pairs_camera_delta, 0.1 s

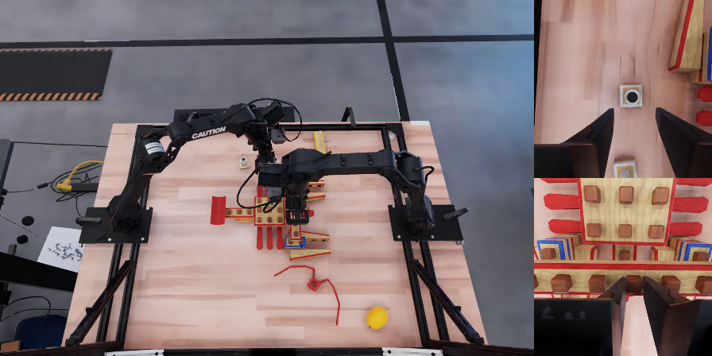R 83 73 951, 1 42 91, -2 -91 42, 13. L 12 -81 1067, 34 37 87, 8 91 -41, 38. Camera 1024, 0 -42 -91

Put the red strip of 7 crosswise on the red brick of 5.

R: position x=-4 y=+2 z=-2 rotation rx=-0.4 ry=-0.1 rz=+0.3 grip=-13 | L: position x=+0 y=+0 z=+0 rotation rx=+0.0 ry=-0.1 rz=+0.1 grip=-1
